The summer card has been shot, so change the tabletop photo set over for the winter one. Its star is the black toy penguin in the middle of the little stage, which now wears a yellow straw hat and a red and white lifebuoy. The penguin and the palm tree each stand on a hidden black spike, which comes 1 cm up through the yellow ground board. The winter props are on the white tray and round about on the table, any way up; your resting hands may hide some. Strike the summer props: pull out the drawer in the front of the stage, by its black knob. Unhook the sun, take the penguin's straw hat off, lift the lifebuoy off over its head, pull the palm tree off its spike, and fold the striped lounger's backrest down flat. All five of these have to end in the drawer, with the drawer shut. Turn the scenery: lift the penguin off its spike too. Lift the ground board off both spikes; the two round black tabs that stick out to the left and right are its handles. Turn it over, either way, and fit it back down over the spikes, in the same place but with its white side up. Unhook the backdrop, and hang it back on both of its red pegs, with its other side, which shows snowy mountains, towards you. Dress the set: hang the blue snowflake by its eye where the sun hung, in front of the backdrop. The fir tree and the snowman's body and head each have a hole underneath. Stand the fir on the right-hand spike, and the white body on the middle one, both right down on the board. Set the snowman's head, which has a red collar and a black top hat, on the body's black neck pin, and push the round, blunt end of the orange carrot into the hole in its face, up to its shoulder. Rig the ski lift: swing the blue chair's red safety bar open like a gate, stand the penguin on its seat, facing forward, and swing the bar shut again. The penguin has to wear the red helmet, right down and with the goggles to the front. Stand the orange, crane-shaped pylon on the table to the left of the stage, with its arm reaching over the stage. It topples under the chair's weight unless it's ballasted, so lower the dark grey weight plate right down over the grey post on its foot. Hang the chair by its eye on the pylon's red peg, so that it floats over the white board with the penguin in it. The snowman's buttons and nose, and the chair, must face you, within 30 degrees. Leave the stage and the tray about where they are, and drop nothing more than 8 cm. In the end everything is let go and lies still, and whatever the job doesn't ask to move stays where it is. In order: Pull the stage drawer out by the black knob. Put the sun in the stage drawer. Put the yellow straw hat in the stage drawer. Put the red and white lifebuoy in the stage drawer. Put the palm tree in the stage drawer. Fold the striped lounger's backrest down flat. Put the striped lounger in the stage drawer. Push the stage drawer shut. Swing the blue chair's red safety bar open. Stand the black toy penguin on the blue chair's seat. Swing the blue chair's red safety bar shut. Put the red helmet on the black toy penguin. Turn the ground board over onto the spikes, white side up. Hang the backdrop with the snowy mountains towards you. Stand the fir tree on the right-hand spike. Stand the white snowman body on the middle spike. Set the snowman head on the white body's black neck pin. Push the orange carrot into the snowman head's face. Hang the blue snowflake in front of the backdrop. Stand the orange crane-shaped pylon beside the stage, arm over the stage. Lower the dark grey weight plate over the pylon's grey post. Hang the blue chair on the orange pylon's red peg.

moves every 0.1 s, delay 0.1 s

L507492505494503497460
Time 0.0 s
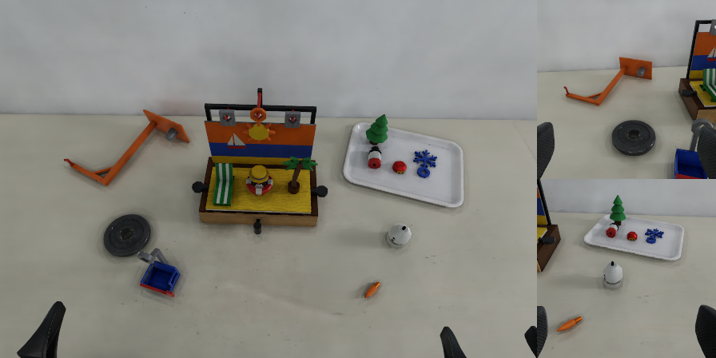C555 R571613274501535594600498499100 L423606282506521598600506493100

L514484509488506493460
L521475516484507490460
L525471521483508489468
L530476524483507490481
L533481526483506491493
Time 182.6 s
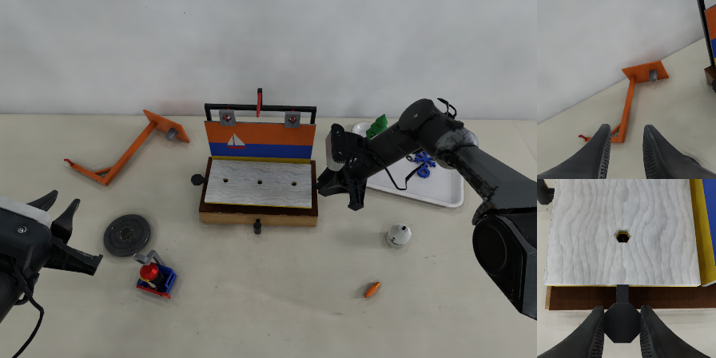C555 R529641348442581505506498600024 L430599315503534594586547480023

R500497498
R500497498
R500497498
R500497498
R500497498
R500497498
R500497498
R500497499
R500496500
R499496500
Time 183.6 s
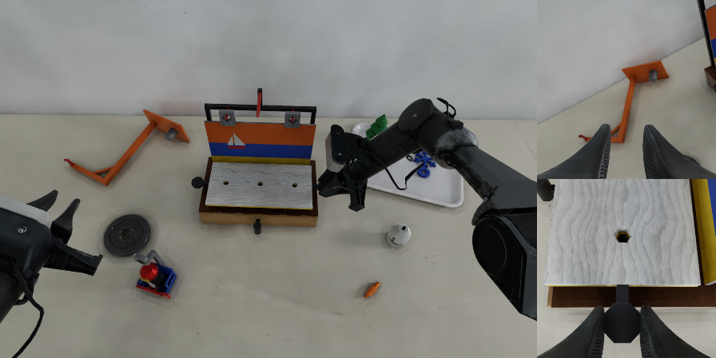C555 R529641347443582504505499600024 L430599315503534594586547480023

R499497500
R499498500
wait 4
R499500500
R498501500
R498503500
R498505500
R499507500
R499508500
R499510500
R499512500
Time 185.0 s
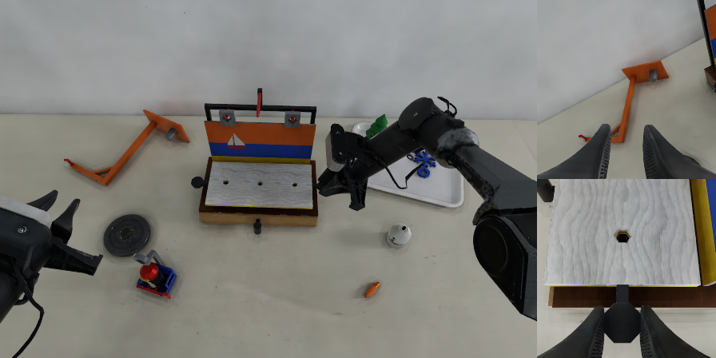C555 R529640347443582504505498600024 L430599315503534594586547480023

R499514500
R499515500
R499514499
R499513499
R500512499
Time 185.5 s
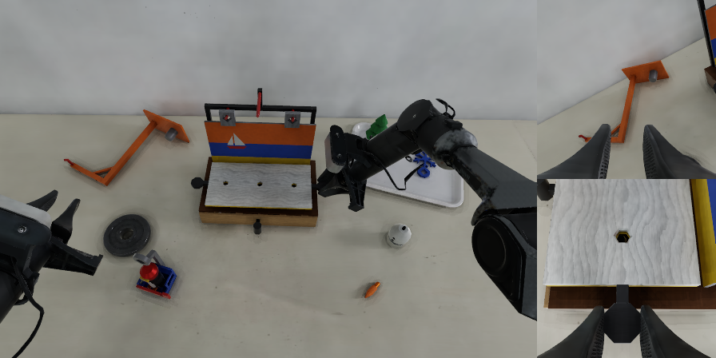C555 R529641348443582505504497600024 L430599315503534594586547480023

R500512499
R500511499
R500511499
R500509499
R500506500
R500502500
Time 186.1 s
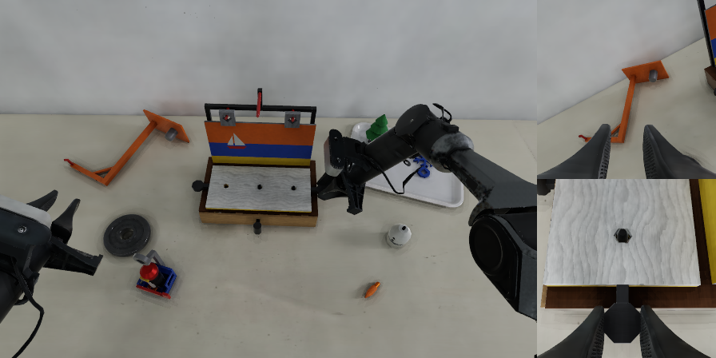C555 R529644347443582504505498600024 L430599315503534594586547480023

hold
hold
hold
R500499500500500500516 L514500506501499498524
R500499500500500500516 L528501513502499495524
R500499500500500500513 L536500517503497493513
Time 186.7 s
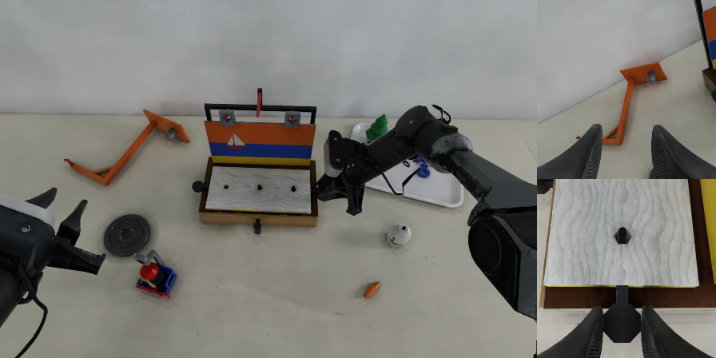C555 R529644347443582504505498600026 L432599315504533594586547480035

L537501518503496491500
L536500517504496491500
R505495499 L536500516505496489500
R509489499 L538500515505496488500
R511484498500501500500 L539500514505496488500
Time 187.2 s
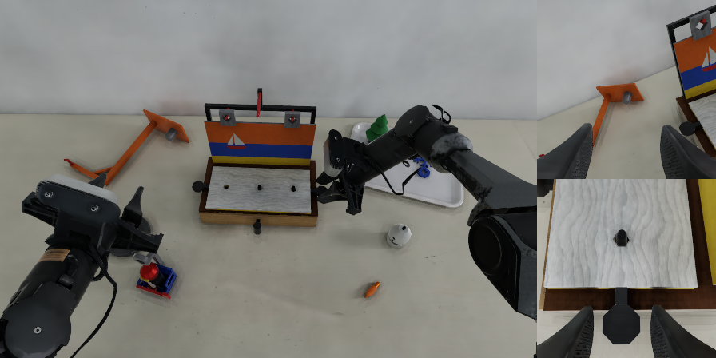C555 R528644348442582505505498600039 L450600323505530595591537483047

R511487498 L527499510504497491500
R514487494499504500500 L526500509504497491500
R516487490498507500500 L531500511504496489500
R518485488498509500500 L538501512505496487500
R514488494500508500500 L527500508504497490500
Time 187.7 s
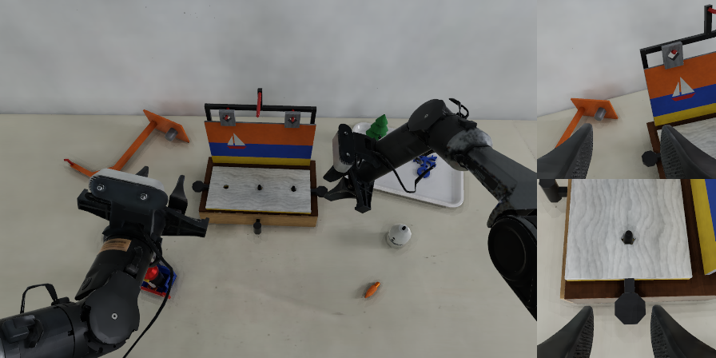C555 R531638346442581506507498600039 L462601327506526596596526487047

R514488493501511501500 L526500509503497492500
R515487490500514501500 L530500513503497493500
R517485488500516501500 L537500516504497492500
R514488493500512501500 L527500510503498494500
R514488493501513501500 L526499511503498494500
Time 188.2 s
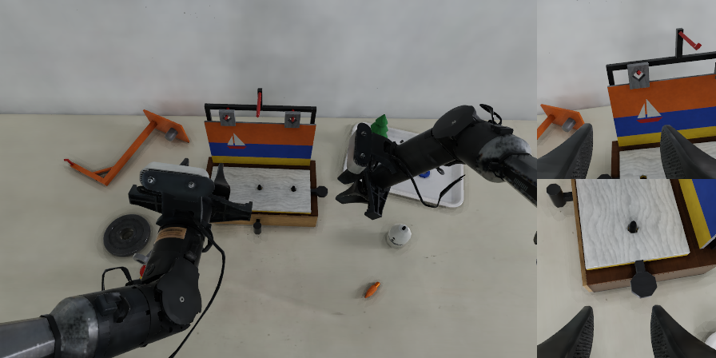C555 R536632340443581515523498597039 L478602333506521598599514491047

R515487490501514501500 L529499514502498495500
R517485487500516502500 L536499517502498494500
R514488492500512501500 L526500511502499496500
R514488492500513501500 L526500512502499497500
R515487489500514501500 L529500515502499498500
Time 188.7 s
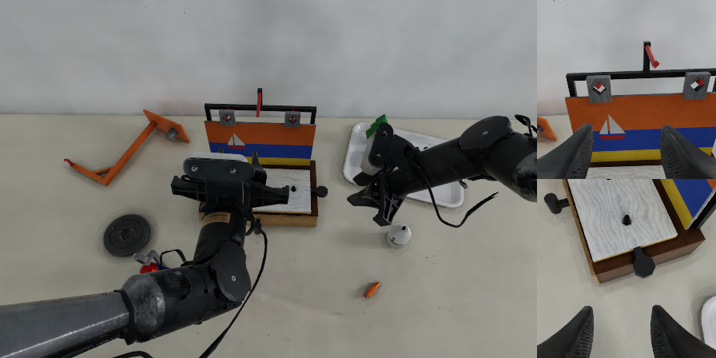C555 R541626336446580525539497592039 L490603339506519598600506493047

R518485487500517502500 L536499518502499497500
R515489492500513501500 L526500511
R516488491501514501500 L526500512501499499500
R518485487501516502500 L530501514501499499500
R518485486500516502500 L531501514
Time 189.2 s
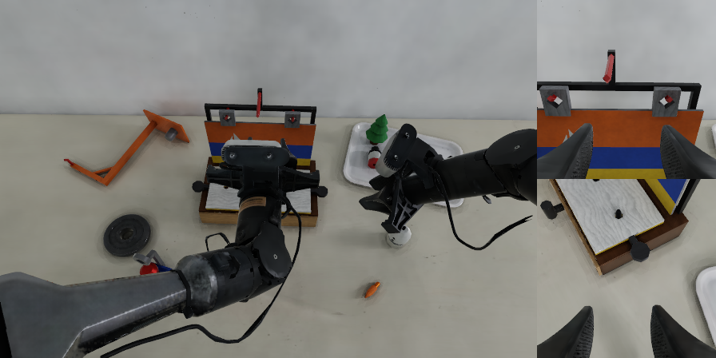C555 R546621330450579535554498584039 L502603346505517598600502495047

R521482485500519502500 L527502518500500499500
R523479482500522502500 L522503522
R527477478500525502500 L514503516
R529476477500526501500 L507503508
R528479479500524501500 L501502503
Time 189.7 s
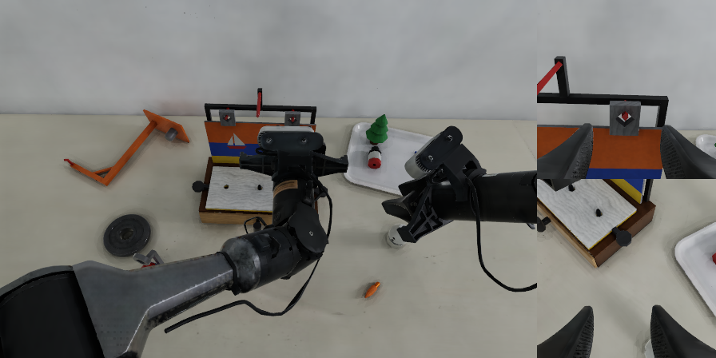C555 R553611322459577548575499566039 L512604353505516599600500494047

R525482482500521501500
R521486485500518500500
R515492491500512499500
R514494492500510499500
R513495493500509499500
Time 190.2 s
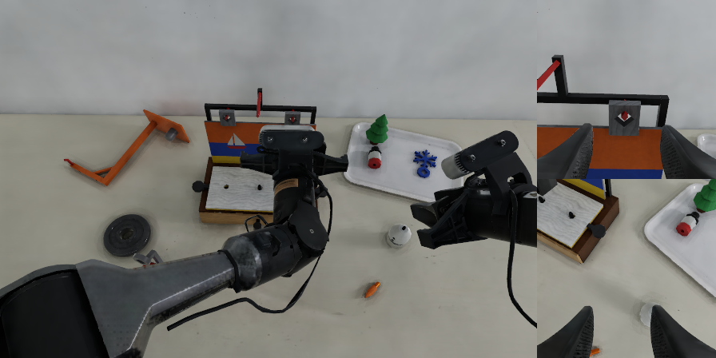C555 R559604315470576557589501546039 L512605354505516599600500495047

R513494493500508500500
R512495495500508500500
R511496495500507499500
R510497494500507499500
R510497494500507499500
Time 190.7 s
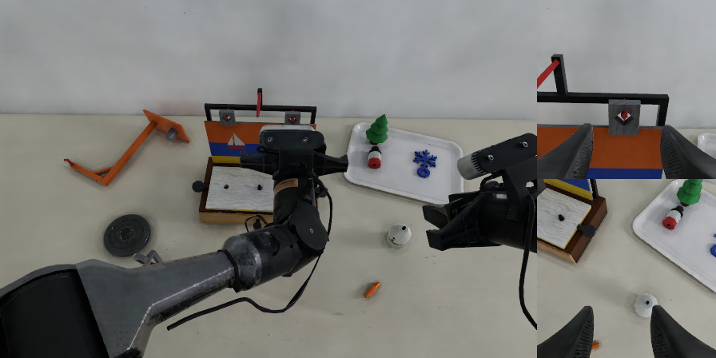C555 R562601312475576560593501537039 L512605354505516598600501494047

R510496495500506499500
R508498498500504499500
R506500499
R505501500
R505501500
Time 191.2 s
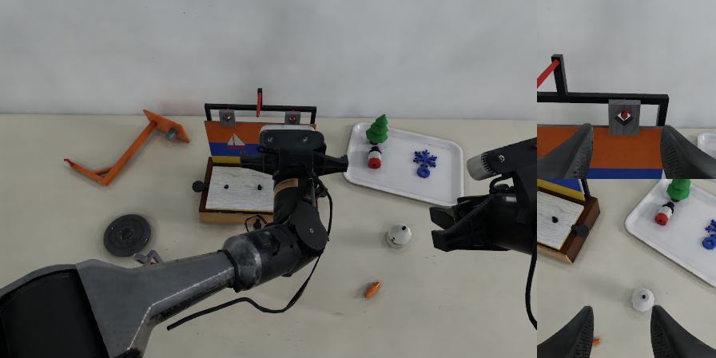C555 R564599311478576561595502532039 L512605354505516598600501494047

R505501500
R505501500
R504501500
R503500500
hold
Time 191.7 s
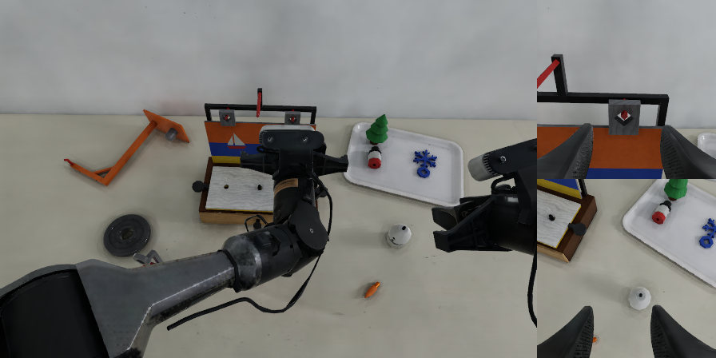C555 R565600311479576561595501532039 L512605354505516598600501494047

hold
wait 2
L499501506
L499503513
L499505518
L499506518
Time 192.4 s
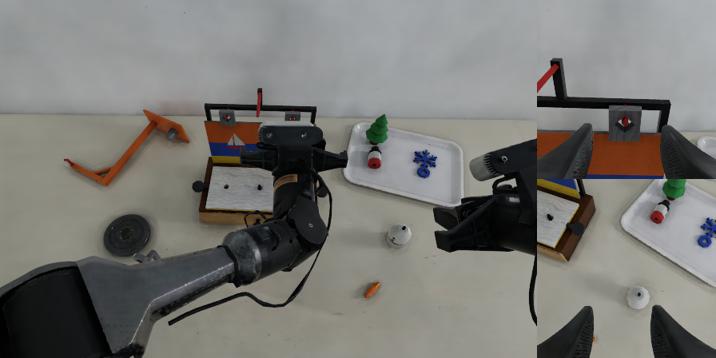C555 R565600311479576561595500531039 L512604356505516599600499495047

L500506514
L501505511
L501504510
L502504509
L502504508
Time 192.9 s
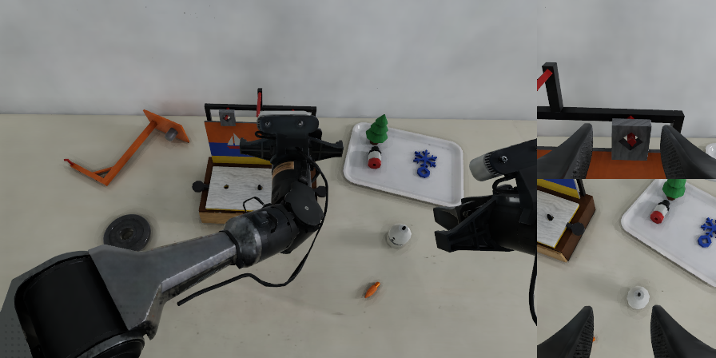C555 R565600311479576561595500531039 L512606362505516599600500495047

L501504507
L501504506
L500504505
L500504504
L500504503
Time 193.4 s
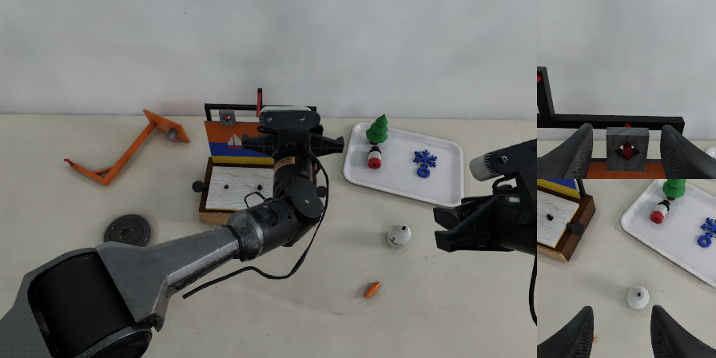C555 R565600311479576561595500531039 L512606365505516599600500495047

L500503502
L500503501
L501503500
L501503500499499500460
L501503500499499500460
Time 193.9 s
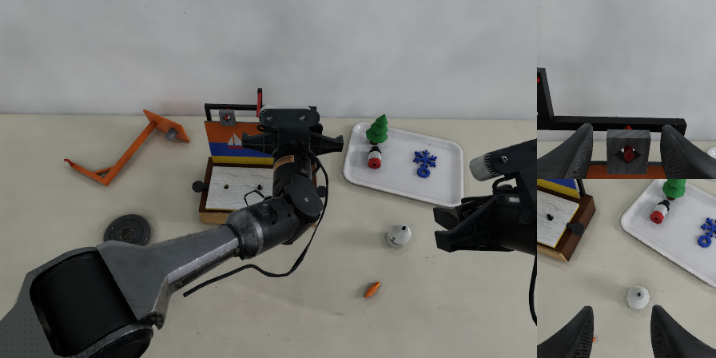C555 R565600311479576561595500531039 L512606365505516599600500495047

L500503500499499501467
L499503500500500501472
L499503500500500501472
L499502499500500500472
L499502499
L499502499
L499502499
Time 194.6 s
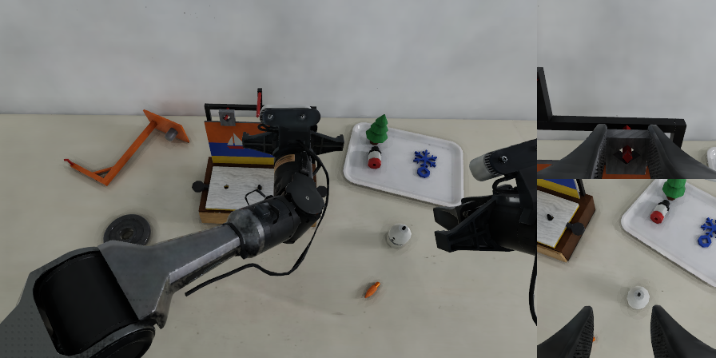C555 R565600311479576561595500531039 L513606365505517598600500495028

L499502499
L499502500
L499502500
L499502499
L499502499
L499502500
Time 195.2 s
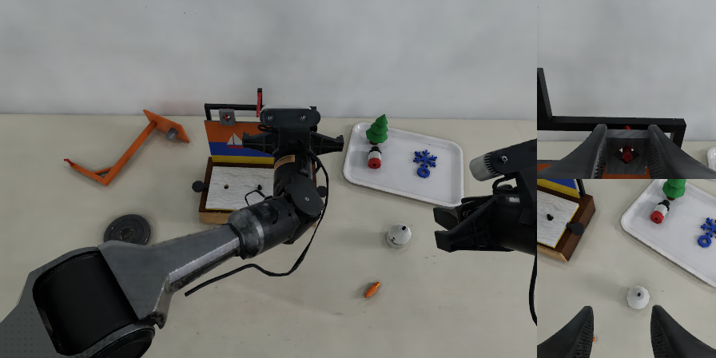C555 R565600311479576561595500531039 L513606365505516599600500495028

L499502500
hold
L500498499
L500496498
L500494496
L499493495
L499493497
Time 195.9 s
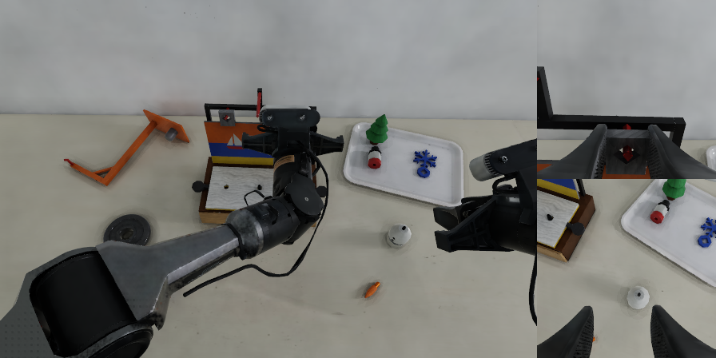C555 R565600311479576561595500531039 L512606365505517598600500494028

L499493498
L499493499
L499493499
L499494499
L499493499
L499494500
L499494500
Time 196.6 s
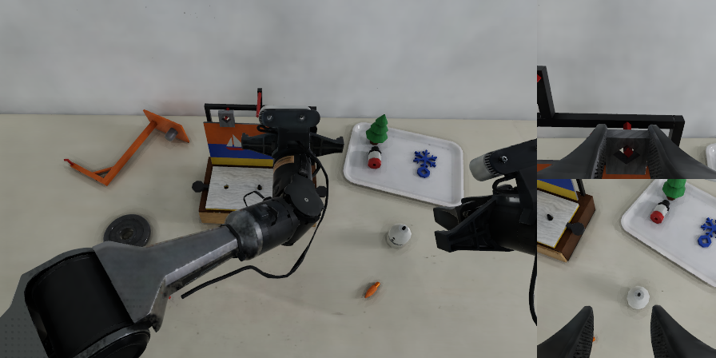C555 R565600311479576561595500531039 L512606364505518598600500494028

L499495500
L499495500
L499496500
L500496500
L501497500
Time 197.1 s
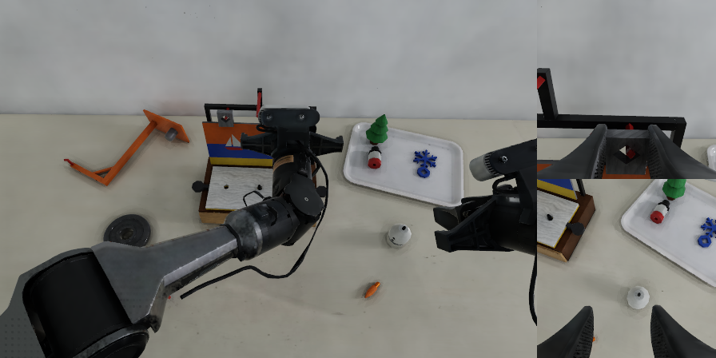C555 R565600311479576561595500531039 L512605364505518598600500495028

L501498500
L501498501
L501498500
L501498500
L501498500
hold
L501498500
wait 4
L503498499
L504496498
L504495495
L504495492
R490496500503494500509 L503496489
R480491499506487499509 L501500487
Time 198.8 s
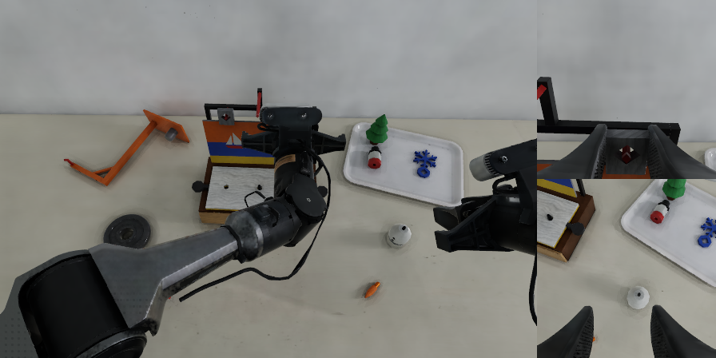C555 R565600311479576561595500531039 L512603363505516599600500495028

R471487499508481498505 L501500485
R466487498509479499500 L501500485
R464486498509478499500 L499499481500502500490
R463484498510477499500 L498497478501504501490
R465485498509478499500 L496492470502508502490
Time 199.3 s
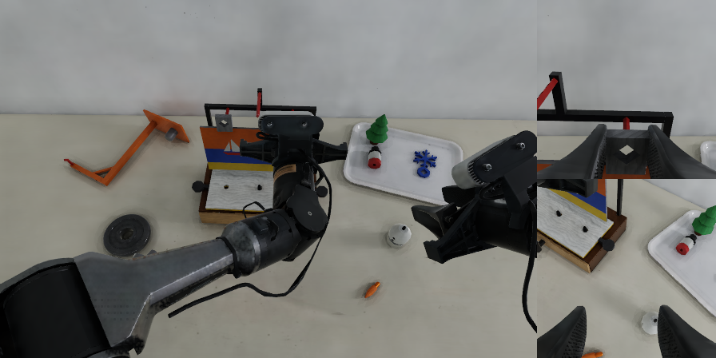C555 R557596311468571563586494550048 L512602358505517598600501495028

R467485498508480499500 L495488464503511503490
R474488499506484500500 L496489468503510503490
R475490499506485500500 L498489466503512504490
R474492499505484500500 L497490463503514504490
R474493499505485500500 L497492463502515504490
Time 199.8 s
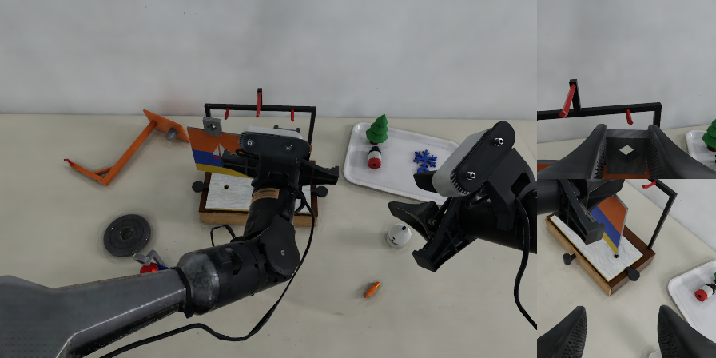C555 R546589311454564561571485569048 L509597345516513598599505483028

R471492499505482500500 L499493461502518505490
R468490499506480500500 L499495459503521506490
R475493499505485500500 L501500470502516505490
R474492498505484500500 L502503472502516505490
R471491498506482500500 L501505471502518506490
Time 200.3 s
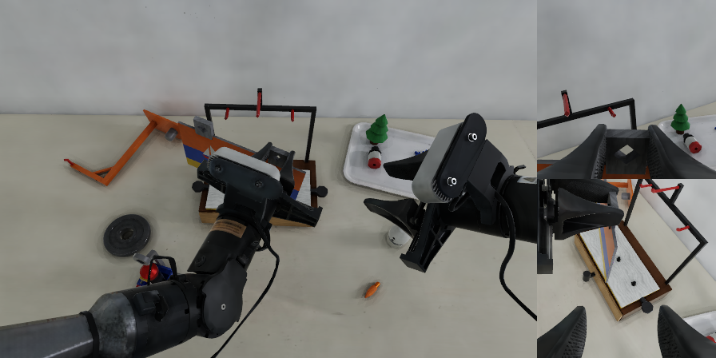C555 R535585311442560555553476581048 L506591329539508592591513460028

R466489498507479499500 L500507469502521507490
R463488497508477499500 L499508470503523508490
R463488497508477499500 L498510473503522508490
R464488497508477500500 L499511473503522508490
R464488496507477500500 L499511472503522508490
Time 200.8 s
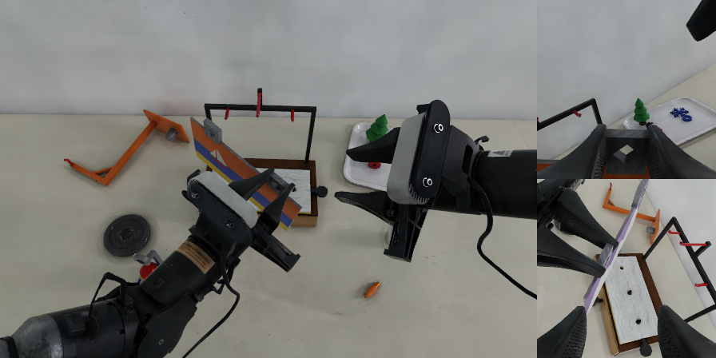C555 R525580311431556546531466589048 L506591318561507579576523439028

R464488496507477500500 L498511472503522508490
R464488495507477499500 L497511471503522508490
R464488495508477499500 L497510471503522508490
R475493496505484500500 L496508469504522508490
R485499496501491500500 L496505467504522507490
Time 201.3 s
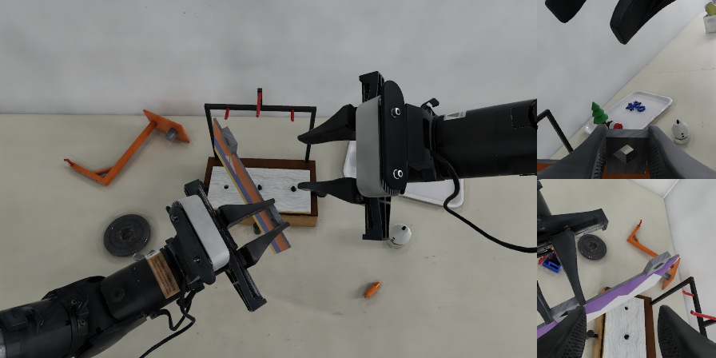C555 R510573311420553529501453588048 L505593305584511553546536419028

R492502497499496501500 L496503468503521506490
R494502498498498501500 L496503471502518505490
R495502498 L496503475501515504490
R495502498 L496503480501511503490
R496502498 L496502485500508502490
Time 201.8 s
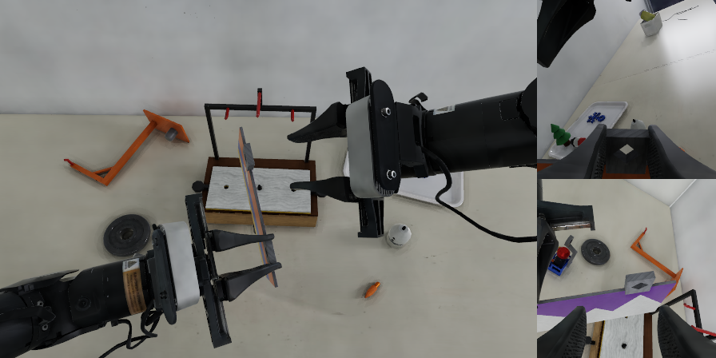C555 R508573310419553526497452588048 L504593292594516529519545413028

R497501499 L496502489499506501490
L497502491499505501490
L497502492499505501490
L497502492499504501490
L497502493499504501490
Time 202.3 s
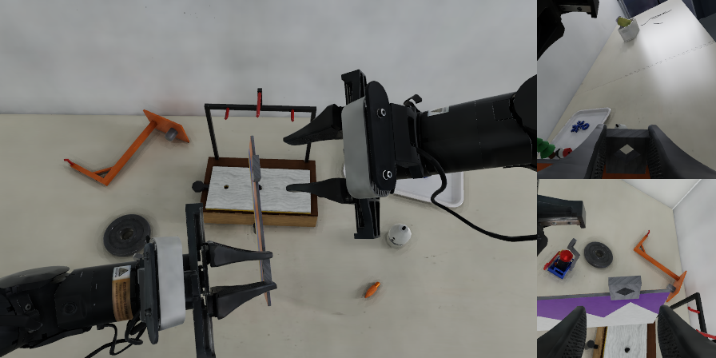C555 R508574310419553525496453588048 L503593287596518519509547412028

L497501496498503501490
L498501499
L499501502
L499499504
L499498505
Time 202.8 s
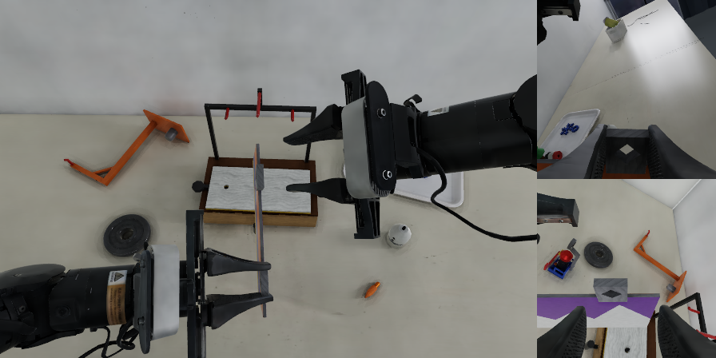C555 R508574310419553525496453588048 L502594284597520515503547412028

L499498505
L500499504
L500499503
L500500502
L500500502
hold
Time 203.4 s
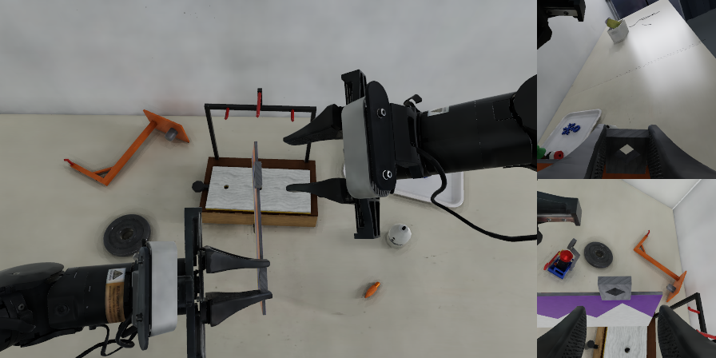C555 R508574310419553525496453588048 L502593285597519515504547412028

hold
hold
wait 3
R495504500
R490509500
R487512502
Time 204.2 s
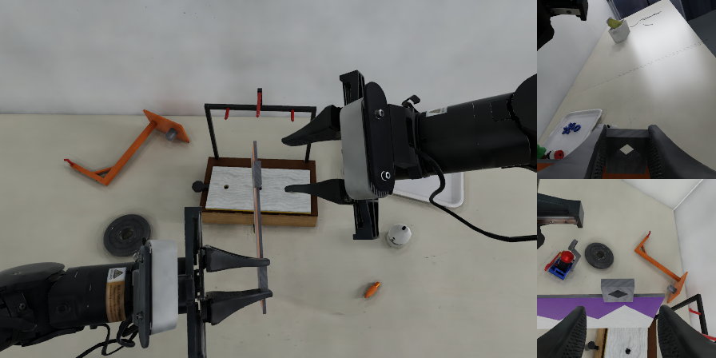C555 R507574310419553524496453588048 L502593285597519516505546412028

R488514504
R491512505
R492510505
R493509505
R494509505
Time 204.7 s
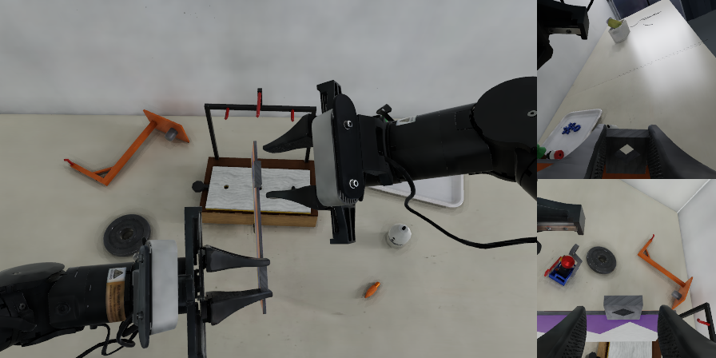C555 R501577310418553523495454588048 L502593285597519516505546412028

R496508504
R496507504
R496507503
R497507503
R498506503
